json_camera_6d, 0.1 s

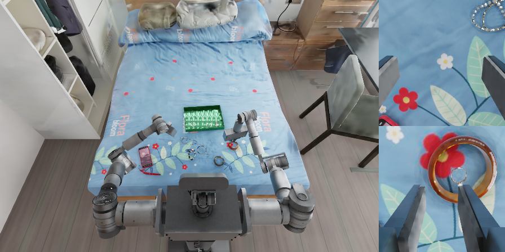R 305 109 1490, 0 53 85, 97 -22 13, 20. L -145 42 1459, 13 29 95, 84 47 -26, 54. Camera 1382, -2 -56 -83
{"right": {"position": [0.305, 0.109, 1.490], "rotation": [-0.259, -0.822, 0.508, 0.966, -0.221, 0.134], "gripper": 0.020}, "left": {"position": [-0.145, 0.042, 1.459], "rotation": [0.520, -0.834, 0.182, 0.844, 0.470, -0.260], "gripper": 0.054}}

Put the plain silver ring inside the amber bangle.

{"right": {"position": [0.222, 0.151, 1.505], "rotation": [-0.348, -0.787, 0.509, 0.937, -0.298, 0.181], "gripper": 0.020}, "left": {"position": [-0.145, 0.042, 1.459], "rotation": [0.521, -0.834, 0.182, 0.843, 0.470, -0.260], "gripper": 0.054}}
